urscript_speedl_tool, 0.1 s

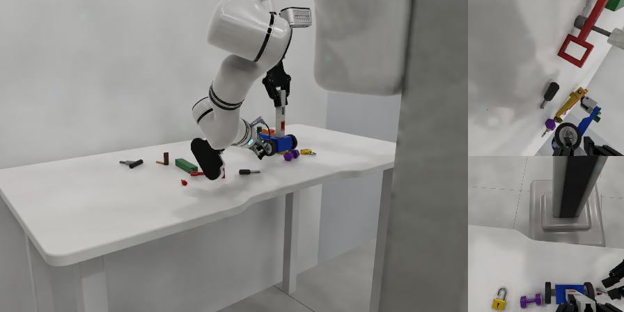R 123 141 1092, 19 97 -17, -72 1 -69, 18. L 70 241 1024, 33 34 88, -49 -74 47, 21. Camera 318, 0 26 97, 100 0 0

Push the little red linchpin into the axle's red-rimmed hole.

speedl(in_tool([0.000, 0.000, 0.000, 0.00, 0.00, 0.00]), a=5) # right
rq_move(255) # right
speedl(in_tool([0.053, 0.045, -0.055, 0.34, 0.29, -0.64]), a=5) # left
rq_move(170) # left
